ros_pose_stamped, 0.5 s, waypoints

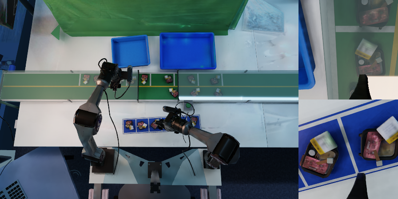R 150 -76 60, -2 -1 -100, -22 -98 2, 57. L 396 208 94, 8 0 -100, -100 1 -8, 52. Camera 13 2 1231, 24 3 -97, 2 -100 -2
right_pose: {position: {x: 0.1495, y: -0.0756, z: 0.0605}, orientation: {x: 0.994, y: -0.109, z: -0.009, w: 0.007}}
right_gripper: {position: 0.0575}
left_pose: {position: {x: 0.3958, y: 0.2082, z: 0.0943}, orientation: {x: -0.702, y: 0.711, z: -0.027, w: 0.028}}
left_gripper: {position: 0.0520}

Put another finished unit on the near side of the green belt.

right_pose: {position: {x: 0.1524, y: -0.0728, z: 0.0595}, orientation: {x: 0.995, y: -0.103, z: -0.006, w: 0.005}}
right_gripper: {position: 0.0582}
left_pose: {position: {x: 0.3984, y: 0.2150, z: 0.0943}, orientation: {x: -0.693, y: 0.721, z: -0.020, w: 0.019}}
left_gripper: {position: 0.0524}
